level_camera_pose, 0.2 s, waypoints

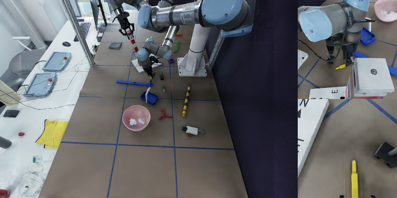R 4 972 947, 20 96 21, 71 0 -71, 42. L -159 696 1121, 39 78 -48, -87 15 -47, 34. Camera 1016, -1 82 58, 100 2 0
R501743487520596521571500429042 L460674530539578452413515453034

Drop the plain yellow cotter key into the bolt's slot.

R502746488520596521570500429043 L460674530539578452413515453035
